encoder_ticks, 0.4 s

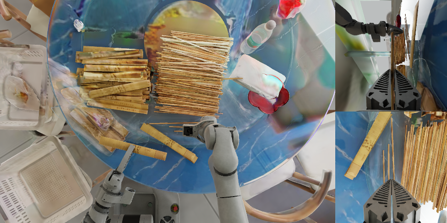R joints 55 -30 -134 -47 38 -8 68, 664 -329 70, 10 0 -100, 100 -2 10, 0. L joints 60 21 32 -120 81 12 -10, 571 -40 139, 90 -43 0, 0 0 -100, 11. Camera 667 -175 1007, 6 -1 -100, 1 -100 1
2672,1708,524,1508,2478,1960,2821,0,2736,2281,2416,682,2970,2189,1937,11

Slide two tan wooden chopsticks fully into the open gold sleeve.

2616,1733,535,1593,2475,2003,2823,1,2736,2281,2416,682,2970,2189,1937,6
